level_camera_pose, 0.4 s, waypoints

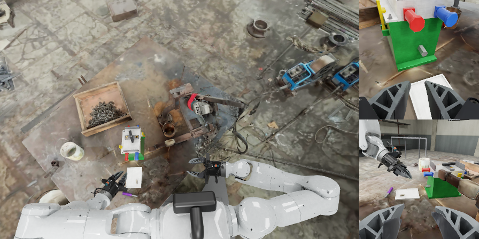R 49 1012 184, -96 25 11, 11 0 99, 42. L -324 1130 172, 31 57 76, 94 -6 -34, 18. Camera 1213, -1 91 41, 100 1 0
R512753296404525511511500599042 L419783293531557576594494466018

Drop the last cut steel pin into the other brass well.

L436793275490570570599499515018
